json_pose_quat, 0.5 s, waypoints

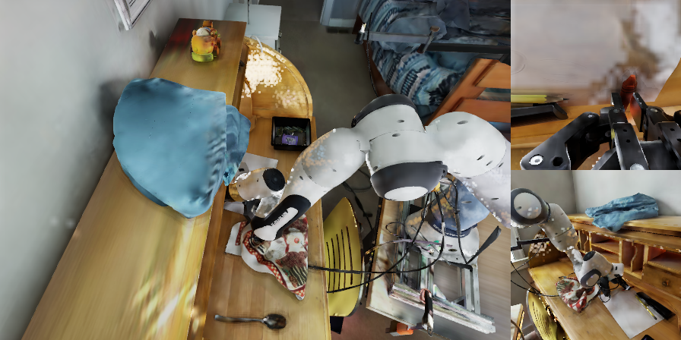R 734 151 17, 66 0 -75, 0 100 0, 10. Camera 407 527 887, 22 -52 -83, -92 -39 0
{"arm": {"position": [0.734, 0.151, 0.017], "rotation": [0.356, 0.002, 0.935, 0.000], "gripper": 0.010}}

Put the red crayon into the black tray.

{"arm": {"position": [0.638, 0.086, 0.073], "rotation": [0.277, -0.031, 0.960, 0.005], "gripper": 0.000}}
